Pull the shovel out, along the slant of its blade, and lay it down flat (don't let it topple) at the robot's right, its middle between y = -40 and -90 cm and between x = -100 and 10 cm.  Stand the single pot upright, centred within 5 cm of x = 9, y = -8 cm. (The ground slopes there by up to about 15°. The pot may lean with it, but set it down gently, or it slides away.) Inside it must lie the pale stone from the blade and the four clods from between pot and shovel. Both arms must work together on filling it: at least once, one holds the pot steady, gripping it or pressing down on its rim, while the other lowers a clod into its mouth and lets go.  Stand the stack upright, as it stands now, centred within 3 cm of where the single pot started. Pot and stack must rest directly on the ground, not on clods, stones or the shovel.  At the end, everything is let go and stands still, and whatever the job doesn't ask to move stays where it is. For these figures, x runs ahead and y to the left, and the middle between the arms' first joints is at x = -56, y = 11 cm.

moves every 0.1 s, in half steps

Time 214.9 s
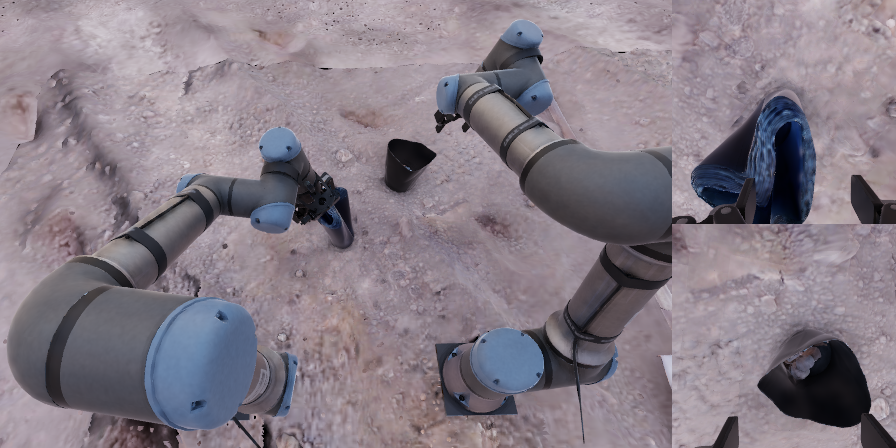C559 R574692438475596510405478479083 L483708383517597516427523436072

R500450500500500500506 L490448494500500500520
R500462500 L492460496500500500510
R500472500 L494472498
R500482500 L496482500
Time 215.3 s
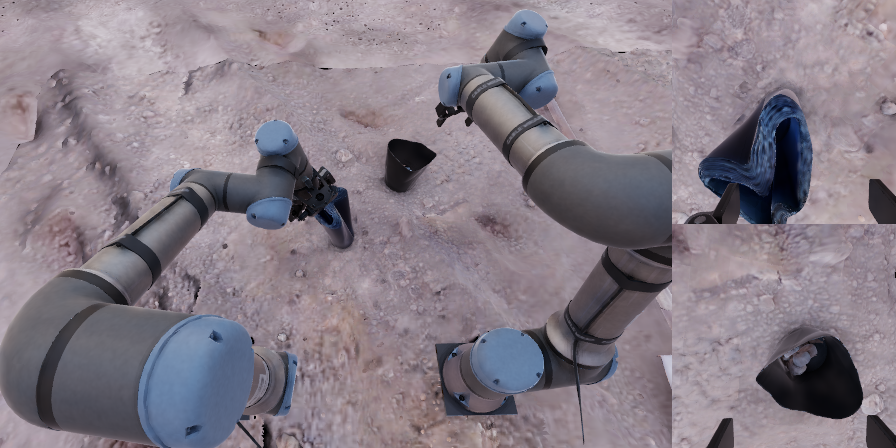C559 R574688438475596510405478479087 L482703382517597516427523436087

R500490500 L498488502
R500494500 L498492502
R500496500 L500494502
L500496502
